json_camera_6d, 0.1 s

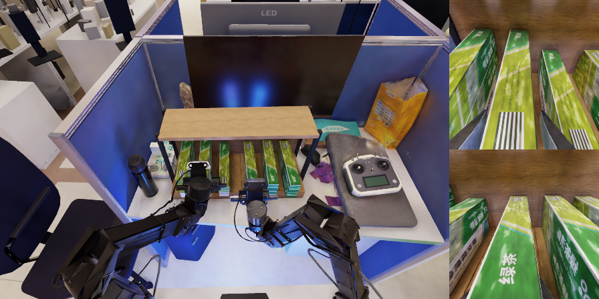R 105 125 867, 0 -69 73, 100 -3 -3, 34. L -78 89 827, 1 -49 87, 100 -4 -3, 53. Camera 849, -3 -66 -75
{"right": {"position": [0.105, 0.125, 0.867], "rotation": [-0.038, -0.725, -0.688, 0.999, -0.027, -0.026], "gripper": 0.034}, "left": {"position": [-0.078, 0.089, 0.827], "rotation": [-0.045, -0.870, -0.491, 0.999, -0.036, -0.028], "gripper": 0.053}}

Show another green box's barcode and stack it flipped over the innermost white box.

{"right": {"position": [0.104, 0.123, 0.866], "rotation": [-0.039, -0.724, -0.688, 0.999, -0.034, -0.021], "gripper": 0.024}, "left": {"position": [-0.078, 0.098, 0.815], "rotation": [-0.029, -0.883, -0.468, 0.999, -0.020, -0.024], "gripper": 0.054}}
